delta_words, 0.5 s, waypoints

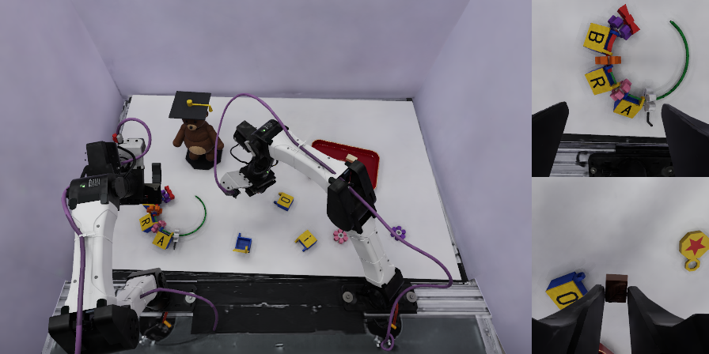R -21 858 478, -27 95 -16, -64 -6 76, 19. L -325 751 397, 0 82 57, 100 0 1, 87. Camera 949, 0 86 52, 100 0 0

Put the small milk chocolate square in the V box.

R left 46 up 4 near 121 tipnear 6 ccw 39 tipright 1 close 12 L right 0
